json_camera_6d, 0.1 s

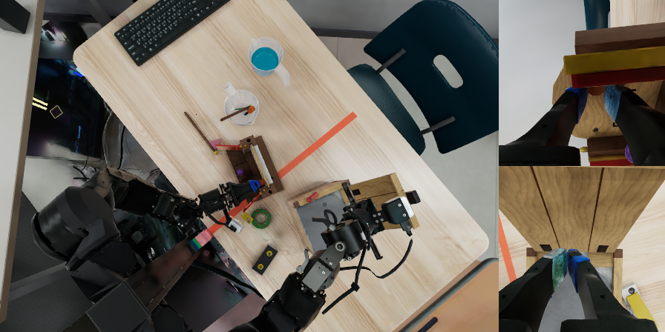R 268 95 820, 52 -17 84, 41 91 -7, 0. L 22 46 974, 93 -37 7, -8 0 100, 15. Camera 1074, 0 -6 -100
{"right": {"position": [0.268, 0.095, 0.820], "rotation": [0.751, -0.380, -0.540, 0.412, 0.909, -0.066], "gripper": 0.000}, "left": {"position": [0.022, 0.046, 0.974], "rotation": [0.369, 0.929, 0.032, -0.078, -0.004, 0.997], "gripper": 0.015}}

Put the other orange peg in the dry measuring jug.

{"right": {"position": [0.260, 0.101, 0.850], "rotation": [0.772, -0.379, -0.510, 0.405, 0.912, -0.063], "gripper": 0.000}, "left": {"position": [0.013, 0.048, 0.974], "rotation": [0.380, 0.924, 0.032, -0.081, -0.001, 0.997], "gripper": 0.000}}
